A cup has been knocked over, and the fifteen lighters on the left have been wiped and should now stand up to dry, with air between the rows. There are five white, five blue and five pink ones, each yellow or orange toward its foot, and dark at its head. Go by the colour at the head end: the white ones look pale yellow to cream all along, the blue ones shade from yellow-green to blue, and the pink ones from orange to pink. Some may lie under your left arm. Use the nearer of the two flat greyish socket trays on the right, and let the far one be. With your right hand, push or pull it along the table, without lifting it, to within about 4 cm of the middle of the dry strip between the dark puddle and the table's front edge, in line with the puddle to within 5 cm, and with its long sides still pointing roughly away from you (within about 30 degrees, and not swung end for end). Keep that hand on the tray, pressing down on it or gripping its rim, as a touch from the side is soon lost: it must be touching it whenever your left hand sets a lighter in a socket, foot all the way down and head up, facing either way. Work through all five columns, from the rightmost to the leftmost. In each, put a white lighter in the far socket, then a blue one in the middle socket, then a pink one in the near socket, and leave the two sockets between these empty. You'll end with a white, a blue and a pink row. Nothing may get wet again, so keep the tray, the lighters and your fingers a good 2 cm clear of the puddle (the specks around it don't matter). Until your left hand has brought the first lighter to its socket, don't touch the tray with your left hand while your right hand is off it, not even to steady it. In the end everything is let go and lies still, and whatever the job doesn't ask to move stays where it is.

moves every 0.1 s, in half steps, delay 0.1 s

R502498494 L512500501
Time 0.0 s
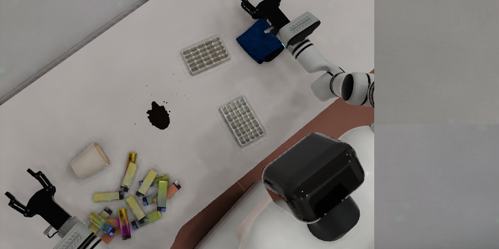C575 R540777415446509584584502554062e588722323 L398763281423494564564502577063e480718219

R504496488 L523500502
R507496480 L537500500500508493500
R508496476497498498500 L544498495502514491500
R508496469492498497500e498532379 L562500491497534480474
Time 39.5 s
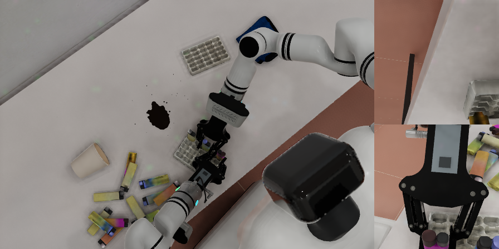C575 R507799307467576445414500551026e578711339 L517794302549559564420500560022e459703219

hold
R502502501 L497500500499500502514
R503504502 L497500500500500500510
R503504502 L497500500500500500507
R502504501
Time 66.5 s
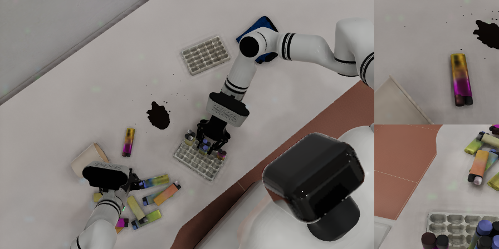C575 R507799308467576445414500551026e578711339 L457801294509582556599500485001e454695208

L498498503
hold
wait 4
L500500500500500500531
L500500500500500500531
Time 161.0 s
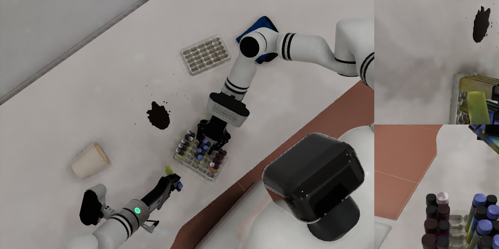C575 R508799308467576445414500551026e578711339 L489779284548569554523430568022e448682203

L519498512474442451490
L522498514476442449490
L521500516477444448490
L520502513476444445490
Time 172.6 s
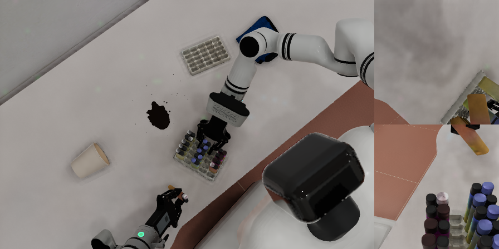C575 R508799307467576444414500551026e578711339 L493780276543563565466444576022e453685190

L551498536480450440490
L549504534478452439490
L548508536482460447490
L545510536485466456490
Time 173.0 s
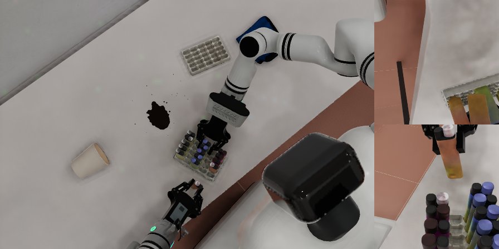C575 R508799307467576444414500551026e578711339 L502781283544556571424481562022e457692192

L539516534490480470490
L530520533496490485490
L516508525500496493490
L509496512
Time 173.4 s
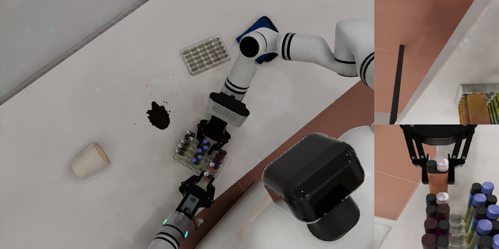C575 R508799307467576444414500551026e578711339 L509785288544553573415499552022e461699195

L499496504
L499496504
L499496504
L499496504
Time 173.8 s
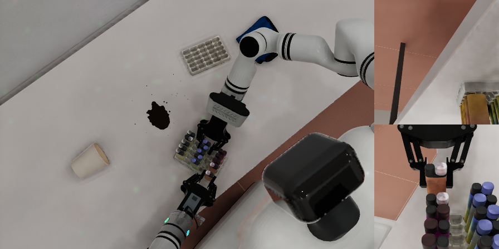C575 R508799307467576444414500551026e578711339 L510786289544553573414500552022e461700196

L499496504
hold
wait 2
L502502504499498502490
R500504503 L505504506
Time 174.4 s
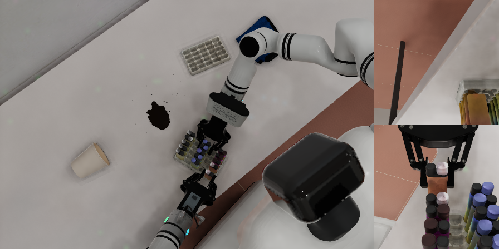C575 R508799307467576444414500551026e578711339 L509785289544552573414500551022e461700196

R500504503 L509506504
R499504502 L505508504
R499504502 L500508503
R500504503 L502506501
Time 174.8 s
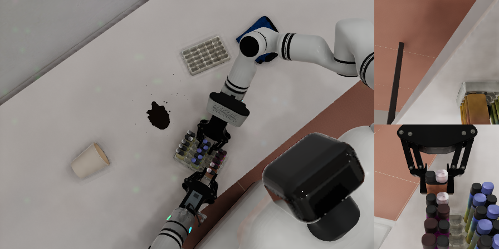C575 R508799307467576444414500551026e578711339 L510787290543553573414500551022e462702196

R500504503 L502506501
R499504502 L502506501e510508493
R499504502 L503506500e512508494
R500504503 L502510497
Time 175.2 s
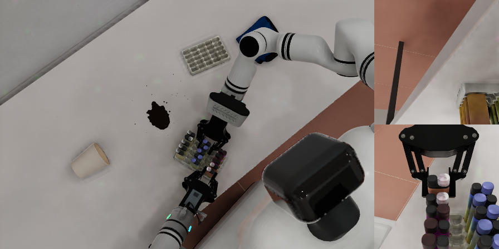C575 R508799307467576444414500551026e578711339 L510787291543552573414500551022e463703197

R500504503 L500510500
R499504502 L500512500
R499504502 L501512498
R500504503 L501510498
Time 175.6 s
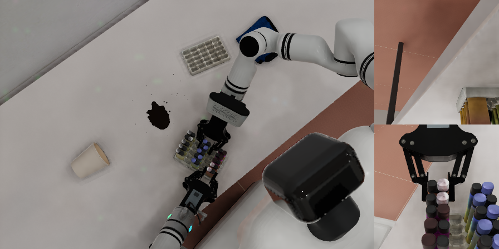C575 R508799307467576444414500551026e578711339 L511789291543553573414500551022e464704197

R500502500 L500504500
L500500500
hold
Le506502492
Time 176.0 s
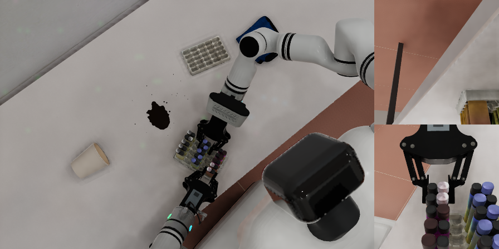C575 R508799307467576444414500551026e578711339 L511790291543553573414500551022e465704197

Le506502492
hold
hold
hold
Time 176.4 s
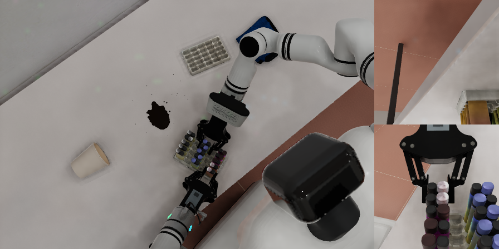C575 R507799307467576444414500551026e578711339 L511790291543553573414500551022e465705197

hold
hold
hold
hold
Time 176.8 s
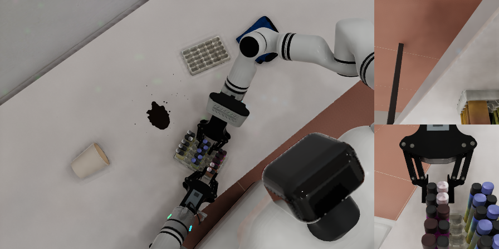C575 R507799307467576444414500551026e578711339 L511790291543553573414500551022e465705196

L500500500502500501514
R500504500 L500500500502500501510
R500504500 L501500498500500500507
R500504500
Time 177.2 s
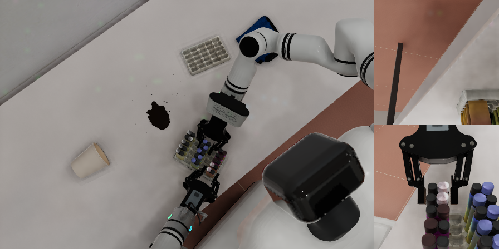C575 R507799307467576444414500551026e578711339 L511790291543553573414499551031e465705196

R500504500 L490482483
R500504500 L481466466
R500504500 L467458450
R500504500 L464450445
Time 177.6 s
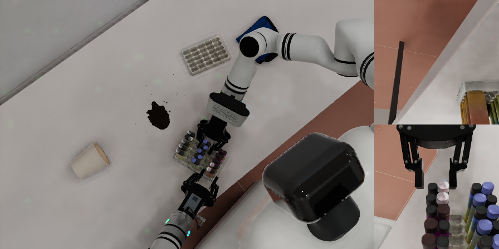C575 R507799307467576444414500551026e578711339 L510786288544552574414499551031e464702193

R500498500502500501505 L462446447
R498494499502500501505 L464448448
R500486500 L471458458
R500480500 L478468469
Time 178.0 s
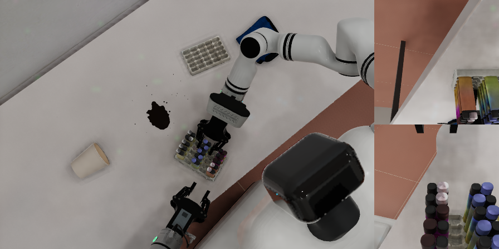C575 R508799308467577445414500551030e579710340 L503773278543552573414499551031e459689184

R498468503 L488484483
R496460505 L495496494
R504450518
R510440527
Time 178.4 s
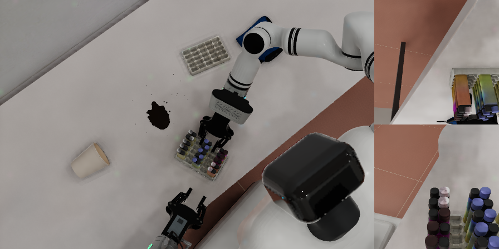C575 R510794310468578446414500551031e582708342 L501770275543553573414499551031e459684181

R514438535
R515440536 Le510504490
R511452528 Le510504490
R507460520 L504502498
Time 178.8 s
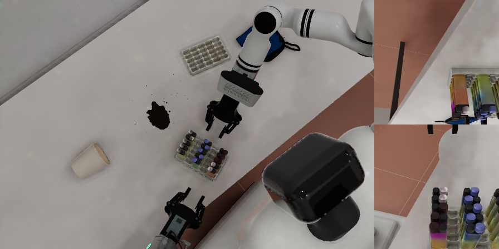C575 R514784317468578446414500551031e587704347 L501770275543553573414499551031e459684180

R500474507
R493484500
R490488493
R490488493
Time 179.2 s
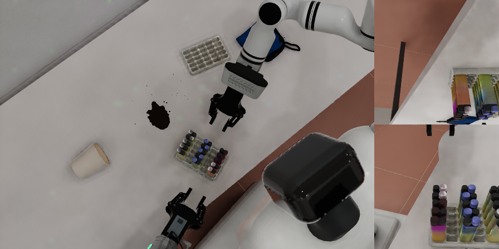C575 R515781320468578446414500551031e589702349 L501770275543553573414499551031e460685180

R490488493
R492492494
R495494496
R497496498
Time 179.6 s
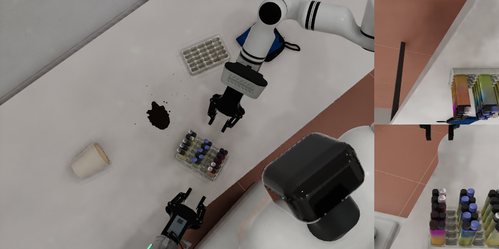C575 R515780319467577445414500551031e589702349 L501770275543553573414499551031e460685180

hold
hold
hold
hold
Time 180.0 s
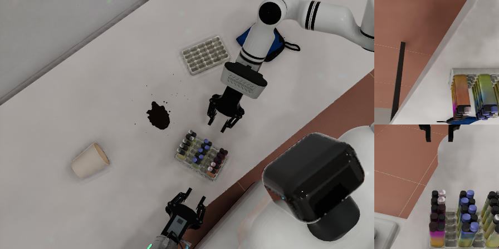C575 R514780319467577445414500551031e589702349 L501770275543553573414499551031e460685180

hold
hold
hold
hold
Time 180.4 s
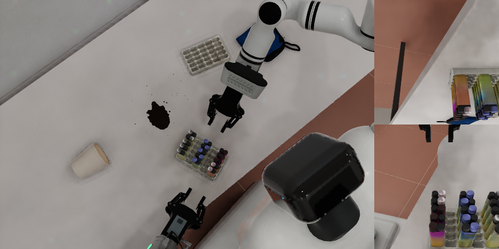C575 R514780319467577445414499551031e589702349 L501770275543553573414499551031e460685180

hold
hold
hold
hold
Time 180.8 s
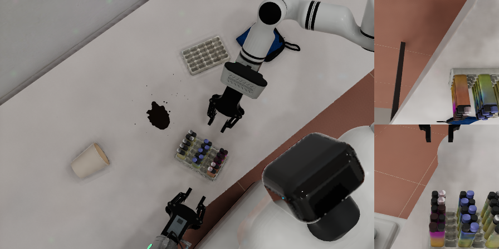C575 R514780319467577445414499551031e589702349 L501770275543553573414499551031e460685180

done
